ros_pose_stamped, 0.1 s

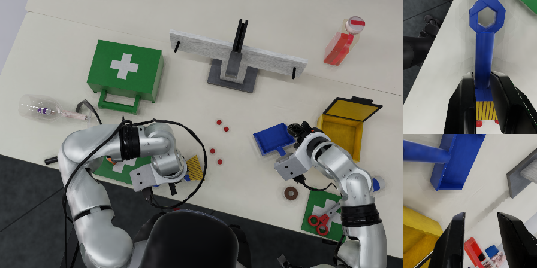R 344 -151 100, 47 34 -82, 39 75 53, 27. L 196 90 33, 1 -2 -100, 83 55 0, 13. Camera 74 -2 940, 25 6 -97, 24 -97 0
right_pose: {position: {x: 0.3442, y: -0.1506, z: 0.1000}, orientation: {x: 0.260, y: 0.917, z: 0.237, w: 0.187}}
right_gripper: {position: 0.0270}
left_pose: {position: {x: 0.1964, y: 0.0901, z: 0.0334}, orientation: {x: 0.473, y: 0.881, z: -0.006, w: 0.009}}
left_gripper: {position: 0.0135}

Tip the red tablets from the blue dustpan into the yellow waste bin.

right_pose: {position: {x: 0.3348, y: -0.1480, z: 0.0937}, orientation: {x: 0.146, y: 0.959, z: 0.136, w: 0.201}}
right_gripper: {position: 0.0290}
left_pose: {position: {x: 0.1972, y: 0.0898, z: 0.0341}, orientation: {x: 0.473, y: 0.881, z: -0.006, w: 0.011}}
left_gripper: {position: 0.0000}
